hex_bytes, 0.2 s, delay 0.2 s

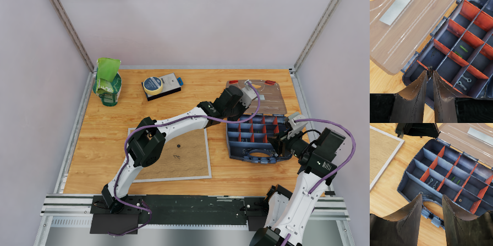R 310 744 359, -46 40 80, 87 -1 50, 30. L 229 815 515, 71 52 47, 54 2 -84, 8. Camera 969, -2 87 49, 100 2 0

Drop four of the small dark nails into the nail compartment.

800800800800800800A9681680B88D7FE8757F9F89
